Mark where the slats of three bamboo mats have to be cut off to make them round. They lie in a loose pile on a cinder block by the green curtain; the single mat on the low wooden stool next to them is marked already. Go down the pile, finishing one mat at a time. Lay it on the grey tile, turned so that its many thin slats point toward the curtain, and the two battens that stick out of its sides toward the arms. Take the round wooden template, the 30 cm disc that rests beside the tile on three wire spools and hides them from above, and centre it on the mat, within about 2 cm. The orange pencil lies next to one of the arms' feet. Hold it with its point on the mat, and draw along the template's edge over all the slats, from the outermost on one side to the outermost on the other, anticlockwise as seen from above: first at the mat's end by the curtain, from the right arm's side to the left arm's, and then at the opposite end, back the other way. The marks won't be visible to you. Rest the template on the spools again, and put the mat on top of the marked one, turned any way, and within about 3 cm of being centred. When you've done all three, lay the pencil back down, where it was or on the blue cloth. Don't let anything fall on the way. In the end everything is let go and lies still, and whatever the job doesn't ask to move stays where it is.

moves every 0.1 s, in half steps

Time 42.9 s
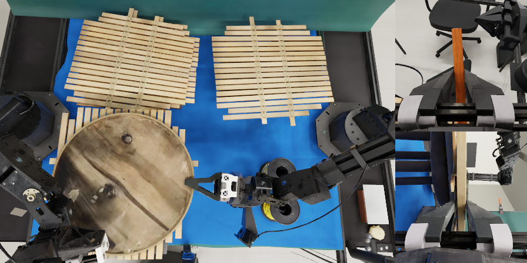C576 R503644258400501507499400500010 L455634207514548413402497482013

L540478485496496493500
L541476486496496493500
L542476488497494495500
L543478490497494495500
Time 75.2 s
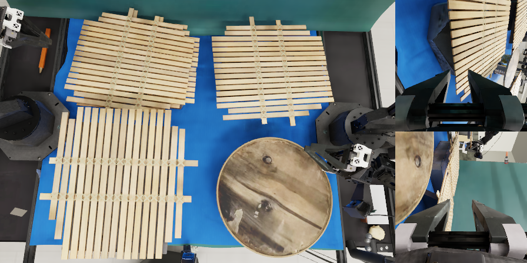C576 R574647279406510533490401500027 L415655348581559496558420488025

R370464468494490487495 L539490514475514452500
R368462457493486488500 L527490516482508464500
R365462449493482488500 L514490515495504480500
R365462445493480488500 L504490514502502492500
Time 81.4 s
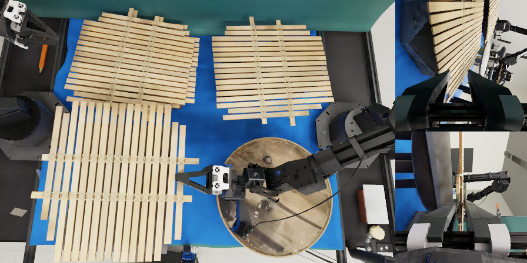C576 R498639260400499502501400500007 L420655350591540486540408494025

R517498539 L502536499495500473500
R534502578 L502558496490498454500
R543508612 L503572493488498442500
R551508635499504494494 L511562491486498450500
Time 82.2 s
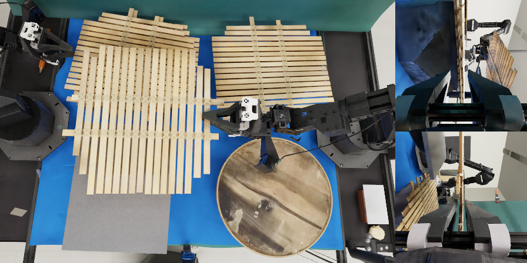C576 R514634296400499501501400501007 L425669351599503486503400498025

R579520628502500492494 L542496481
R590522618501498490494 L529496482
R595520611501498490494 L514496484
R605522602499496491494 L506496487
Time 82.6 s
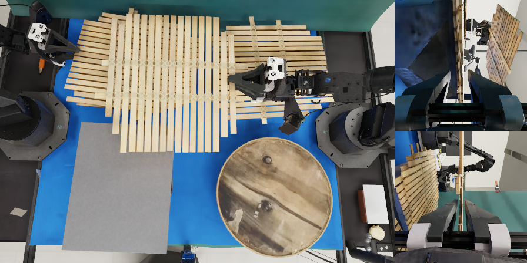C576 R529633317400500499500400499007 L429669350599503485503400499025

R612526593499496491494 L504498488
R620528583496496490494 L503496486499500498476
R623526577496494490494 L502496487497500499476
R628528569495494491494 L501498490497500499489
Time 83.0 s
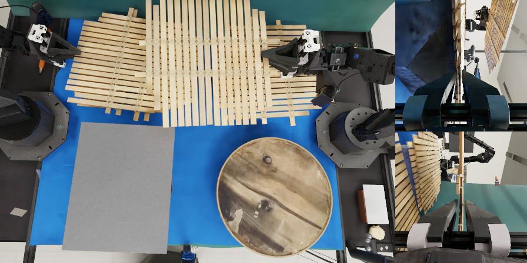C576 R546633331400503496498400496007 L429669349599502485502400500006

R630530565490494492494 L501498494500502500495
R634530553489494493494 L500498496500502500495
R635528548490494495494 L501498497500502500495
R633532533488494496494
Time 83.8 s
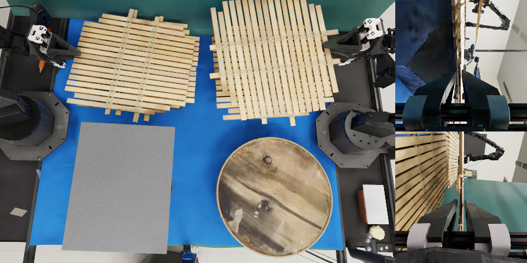C576 R590643343401513489488401495007 L429669349599502485502400500007

R532568502490502495494
R521570503490504492532
R517570501491504489532
R506554499493504466523
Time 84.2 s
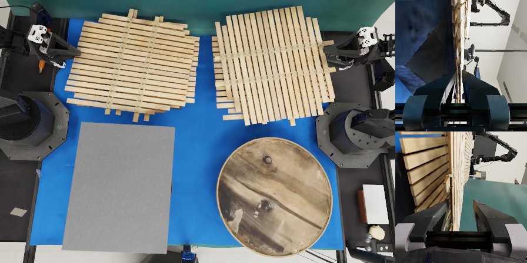C576 R594652344403519489482402494033 L429669349599502485502400500007

R498536497495504447505
R491524496499504430500
R488522496503504425500
R491520496502502431500
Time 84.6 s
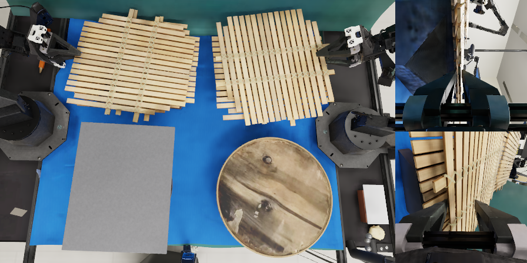C576 R593656343421561492440420492037 L429669349599502485502400500007

R492518498503502440500
R508518502501502460500
R523518502498502478500
R535514507494504490500
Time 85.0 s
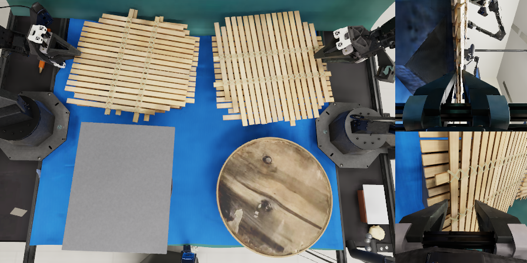C576 R595657343438578495423438489037 L429669349599502485502400500007

R536506506491504496500
R531478504491504508500 L500480500498498497495
R523452502490502518500 L500458500499498494495
R515448502491502520500 L502426503499500491495
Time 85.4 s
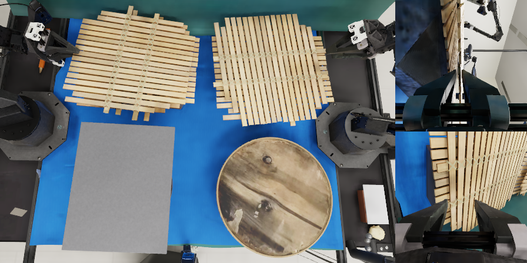C576 R600651344435576494425435490037 L430664349599500485500400500007

R511456503490502518500 L505406509499500491495
R505478504491502512500 L511394507499500494495
R502498503491502508500 L515392505
R499508506493502504500 L512412504
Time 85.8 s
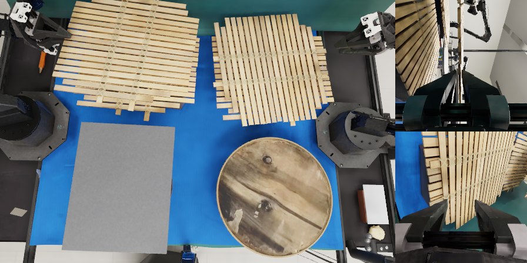C576 R601645344432573493428431490037 L432647349599497484498400502007

R499510506493504504500 L509434504
R499512506493504504500 L504466507
R498512504492504503500 L501484509
R499510503492502503500 L497494511
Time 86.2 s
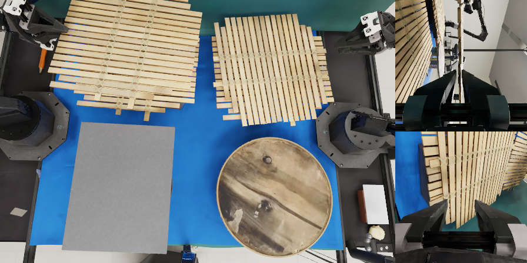C576 R601646344431572493429431491037 L433641348599497484497400502007

R500508500494502501500 L497496511
R500504500 L498496513
L498496513
L499498510
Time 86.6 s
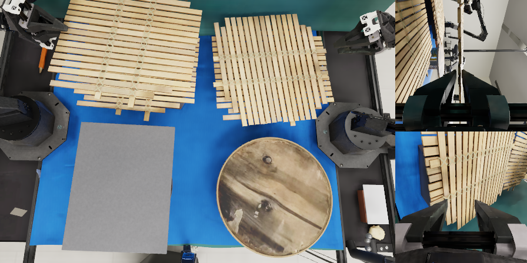C576 R601646344431572493429430492037 L433640349599497485497400502007

L499500506
hold
hold
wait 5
R479494492499500510491 L507496489503514501495
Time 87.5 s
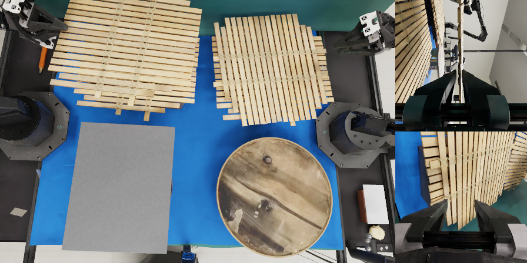C576 R600646344430571492429430493036 L433640349599497484497400501007

R460488485498500520491 L513494475503528501495
R427474473498502534494 L524492455502550503495
R401464462500502545500 L530490442501566506495
R379456453499504555500 L534490434501574506495
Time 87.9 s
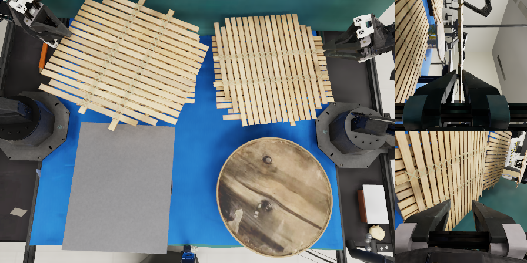C576 R590643341419558493442418496029 L436639344592499461499400500007

R373454451496504559500 L535492431501578506495
R369452447496504561500 L537494430502578503495
R370450446496506561500 L540496431502578503495
R382454434497508556500 L543498429502578503495
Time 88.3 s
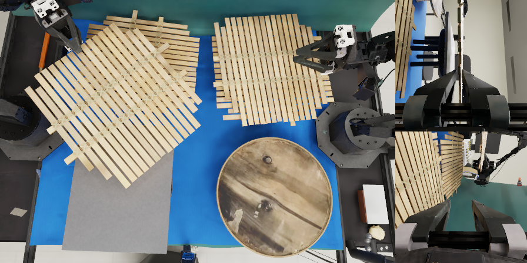C576 R565634331402521495479402498029 L444638331560501420501400499007

R394460424496508550500 L547500428501576502495
R422472412494508536500 L555504419501574502495
R443480408492510526500 L562508410501570502495
R470490410494510513500 L564512406501556502495
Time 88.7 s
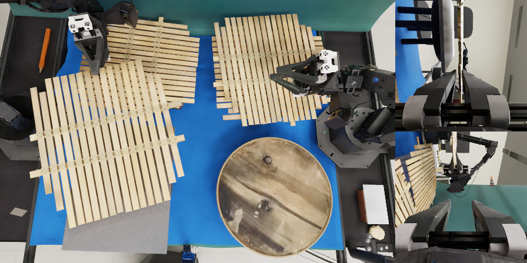C576 R551629315400499500501400498029 L455639316520502402501400498007

R485500411492508503500 L565516403500544500495
R498504424493508497500 L563516412500530500495
R505506431492508495500 L560518418503524501495
R509508443491508494500 L545518439503516501495
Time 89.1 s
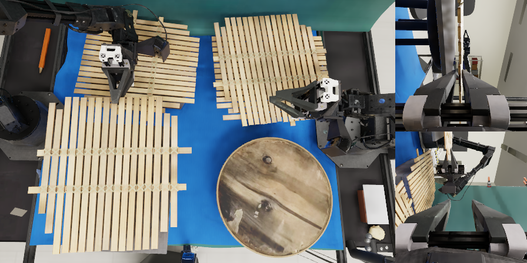C576 R551629302400499505501400496029 L465642301500502400501400498007

R512508448491508494500 L530518458502510499495
R518512446490510495500 L514522477
R524514448490512495500 L508524486503500498495
R535516450492516495500 L505516492
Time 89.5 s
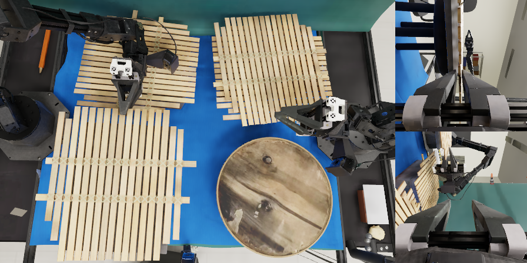C576 R554630294401501511499400499029 L469646297498502400501400498007

R541524456496520493500 L501508494
R553528465499526494500 L498502497502500499519
R563528468500528496500 L498500497502500499519
R582528473502532499500 L498500497502500499514
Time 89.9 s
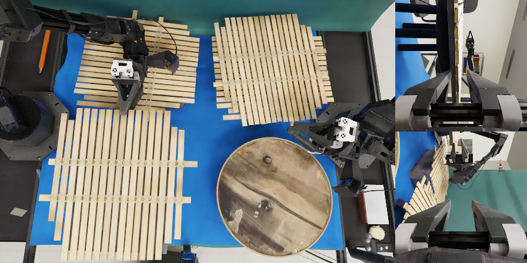C576 R564637288404506527494400503029 L469647297498503400501400497023

R596530476501538502500 L498500497
R605534475502532503500 L497502514
R607538476503524505500 L498504532
R596540473504510507500 L499490543512502500500
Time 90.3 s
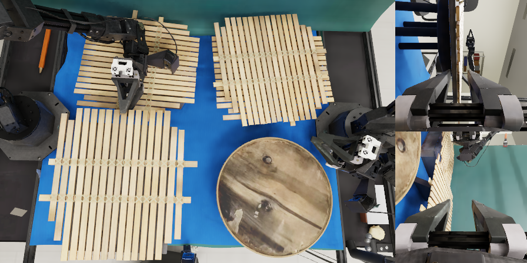C576 R582645284410505544496400504029 L468647299497504400501400496024

R587540470505498509500 L501474551522500498500
R577542464505482511500 L501446539543500497500
R572544460505470511500 L501424528558500495500
R565548453505458511500 L502426518555498494500
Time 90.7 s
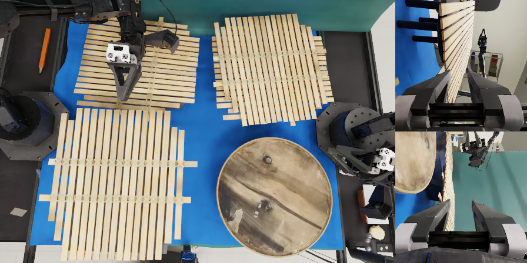C576 R594652279407499537501400501029 L468640304496523403502403477024

R562552448504452510500 L502442511543498494500
R551548442502452503500 L501468506526500496500
R543544440501454497500 L502484503512500497500
R528536435500460486500 L502492503
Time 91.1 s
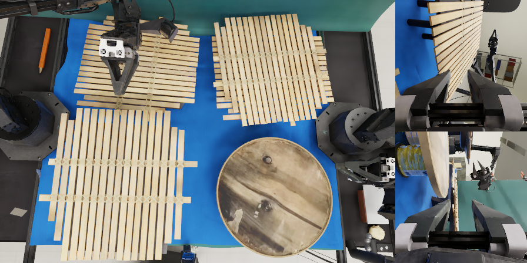C576 R603660270401496511504400499029 L468634305497539408500408461024

R518530430499464479500 L502492503
R509522435500470477500 L502492503
R506518442500476477500 L502492503
R503508463498484485500 L502494503
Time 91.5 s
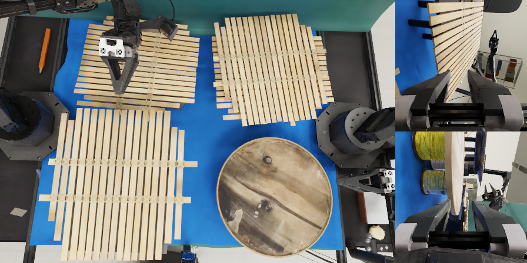C576 R605665259401509492491400498029 L468633306497540408500408460024

R502502480497492492500 L501496502
R503498489
R503496493
R501496494
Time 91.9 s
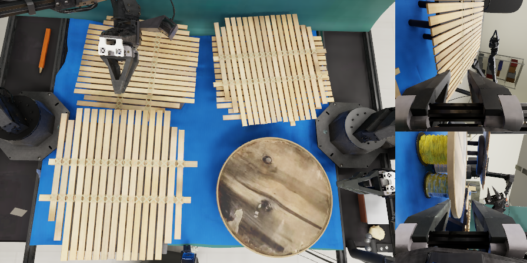C576 R605666258401511490489401499029 L469633306498540408500408460024

R503496493
R501498494
hold
hold
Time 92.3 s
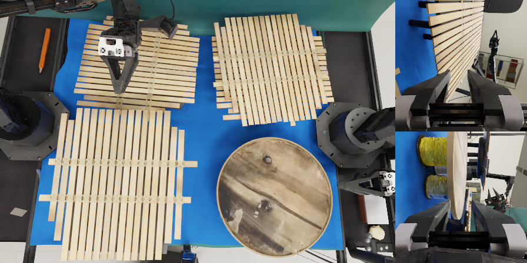C576 R605666257401511489489401499029 L469633306498540409500408460024

hold
hold
R487514498500500496504 L490502514511492503500
R477530498501500490500 L477502528520482506500
R462528500501502494500 L454502552537464510500
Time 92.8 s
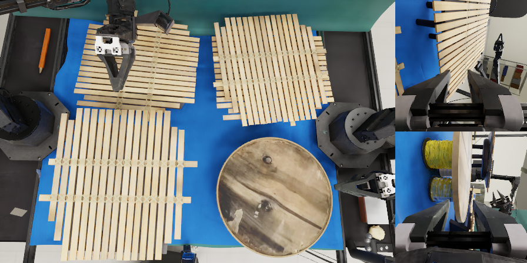C576 R604668256402515488485401500032 L467632309503549413504413452024

R454520502501502502500 L435508571544452515500
R453512503501502509500 L411514588557436519500
R454508502502502511500 L394518599566424523500
R470506505503500508500 L378520599570416525500
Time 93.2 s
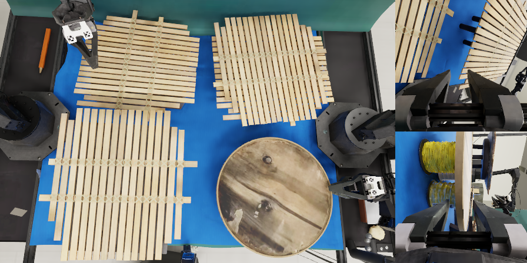C576 R597670255401512489488401500032 L454632322524573436531432433024

R484502508 L370520597568412526500
R494502509 L359524587563412527500
R494500509 L352524580561412526500
R495500508501500502468 L361540579547420527514
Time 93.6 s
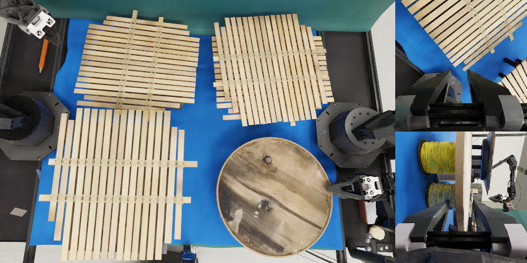C576 R596671255401511489489401500025 L427633339533594495577470444027

R496500509503502501468 L370556583536428527514
R497500507503502501482 L393580585517444527509
R498500504500500500491 L409592585504454526500
R498500504501500502491 L423608576490466522500
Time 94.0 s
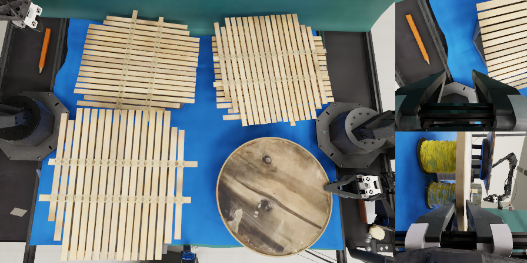C576 R595671255401511489489401499010 L409644353517597517595488470038

R499500503500500500491 L426618567482472520500
R499480503500502514491 L423626550479478520500
R500462500496500528491 L420630538478480518500
R499452498496500535491 L424622519479484515500
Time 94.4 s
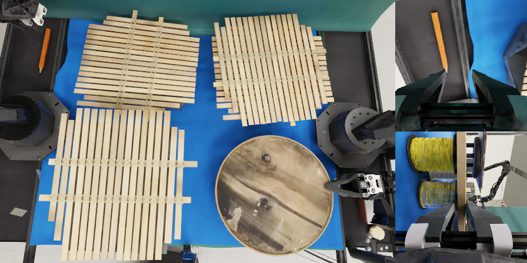C576 R595668256401504490496400499010 L399661363507599510599495484038

R502452496495498534491 L431610507480488513500
R504468495495500522491 L448586497482492509500
R504482495496500512491 L461568491485494507500
R503492493 L477544489490498504500
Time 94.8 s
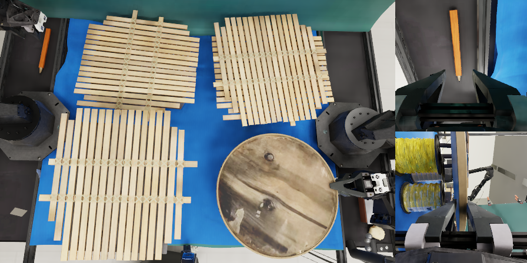C576 R595663256401490489510400501010 L390675365501600503600499491038

R502494496 L485528488492500503500
R502496496 L492520486494500501500
R502496496 L493518488494500501500
R502496496 L493516488494500501500
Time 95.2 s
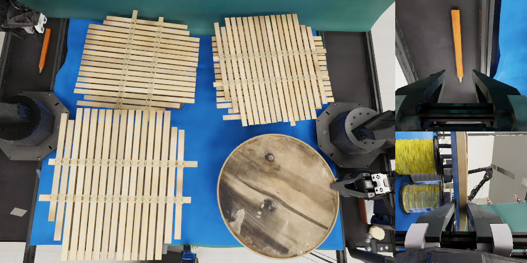C576 R595662256401489489511401501010 L389676365501600502600499491038

L493516488494500501500
L495512491
L497506495
L500504496
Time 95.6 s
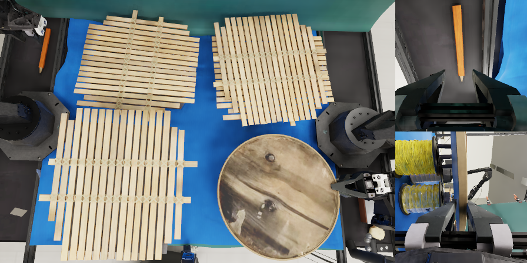C576 R595662256401489489511401502010 L388678364501600500600499491038

hold
hold
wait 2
R498488508500490507491 L501520509500498500500
R498474515498482515491 L501540516501496502500
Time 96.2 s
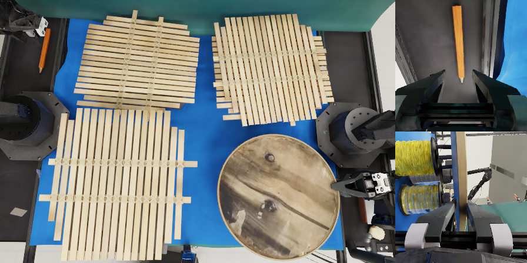C576 R595661257402487488513401504010 L388680364500600500600500491038

R489458523500482519491 L503558520500494500500
R480450524502486518491 L504566521500492500500
R468444524501500513491 L503558517500494500500
R458442524501508509491 L505544511
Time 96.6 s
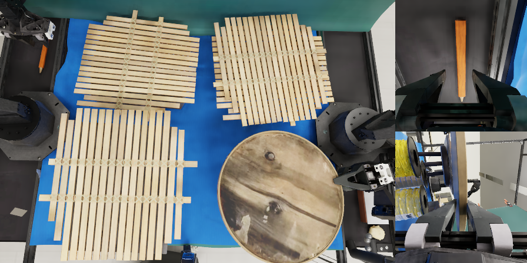C576 R593654259404479481520402506010 L388689367500600500600500495038

R451442523502518503491 L505534504
R448446523503520501491 L506530501
R448448518502520499491 L504518500
R448448515502520496491 L504506500
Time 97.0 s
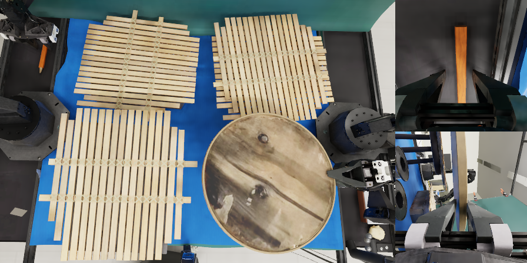C576 R583644263402479495521402501010 L388695368500600500600500495038

R448452511501520497491 L503502498
R446454508498520497491 L504500500
R434458501499520494491 L504500500
R428460498497520492491 L504500500
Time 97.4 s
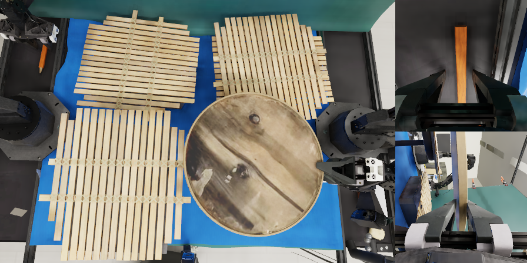C576 R574637267402481508519402497010 L388695368500600500600500495038

R414468494496520493491 L503502498500498500462
R408476491496518493491 L504500500500498500462
R400482487497512495491 L506500499500498500476
R398486483497506495491 L505502497500500500489
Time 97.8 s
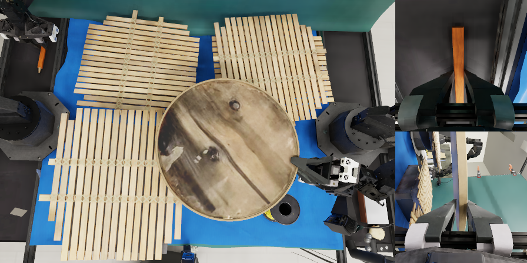C576 R557633269404487524513401496010 L388695368500600500600500496013

R390490481 L506500499500500500489
R383492478499498498491 L506500499500500500489
R380492480 L504500500
R377490480498494501491 L504500500
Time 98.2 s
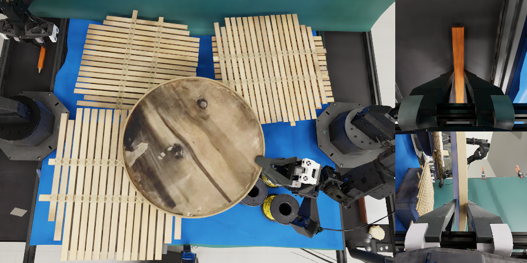C576 R537634269404490527510401496010 L388695368500600500600500496013

R378492477497490502491 L505482497
R377492473497488502491 L505462492
R390492467498486504491 L504438491
R401492462498484504491 L500426493
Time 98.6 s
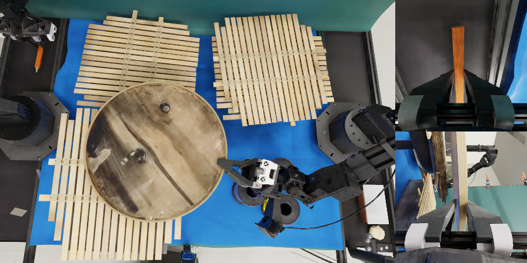C576 R518637268403492523508400497010 L388689366500600498600500496013

R414494452498478504491 L501432494
R420496443499472506491 L499440503
R436496443499472506491 L500460507
R448490447497476507491 L500474512
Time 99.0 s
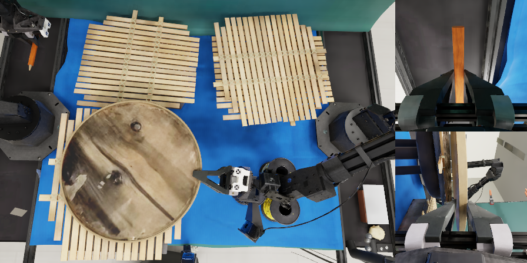C576 R506641261401492511507400498010 L388682364500600498600500496013

R468482463497484507491 L498484513
R481476477497490507491 L500486514
R489474486497494507491 L500486514
R491472489499496506491 L500486514
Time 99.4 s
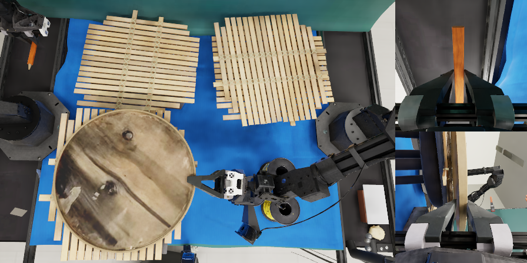C576 R504641259401492506508400499010 L388681364500600499600500496013

R493474488499498506491 L499490510
R493472488497498507491 L499494506
R495474491499498506491
R497482492
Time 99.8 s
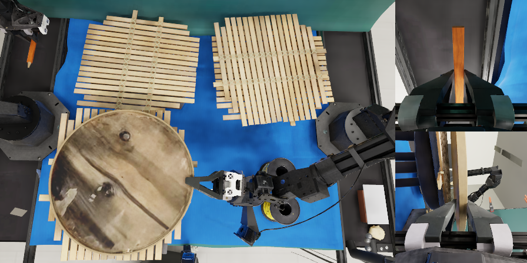C576 R503640258401491506509400499010 L388680365500600500600500496013

R500486496
R501488497
R502490499
R502490499
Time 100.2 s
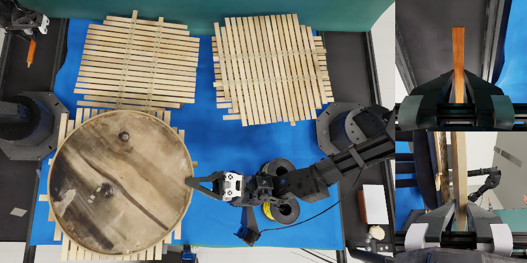C576 R503639258401490506509400499010 L388680365500600500600500496013

R502492499
R502496499
R499500498
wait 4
R502506499 L501480497
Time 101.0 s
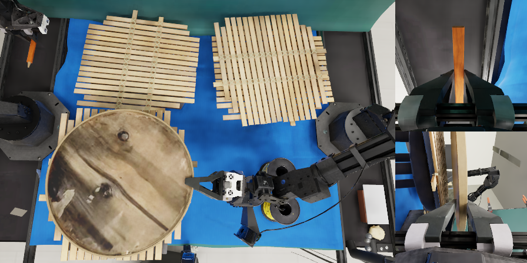C576 R503638258401490506510401499010 L388679365500600500600500496013

R502510499 L502458496
R500514500 L507422493
R500518500 L514396492501502502490
R500524500 L543384490504506507490
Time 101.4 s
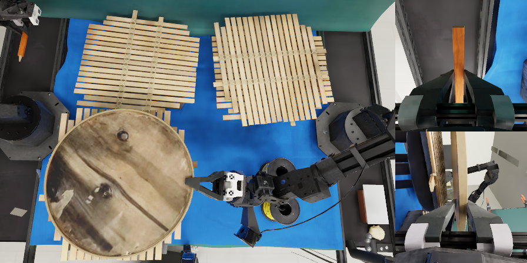C576 R503637258401488505512401499010 L390666364499600500600501497013

R501530502 L569388490506512510490
R501534502500500496491 L598402487511516514490
R501536502499500491491 L610414484516516518490
R501536502500500486491 L612420473520516518490
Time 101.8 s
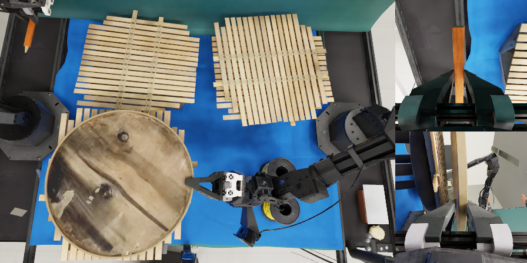C576 R503639258401489505511401500010 L407649361491599508599509491013

R501538502500500481491 L609420463525516513490
R502534503502500480491 L602418451529514508490
R504526502500500481491 L596418443531512504490
R504524502499500484491 L586416433532510494490
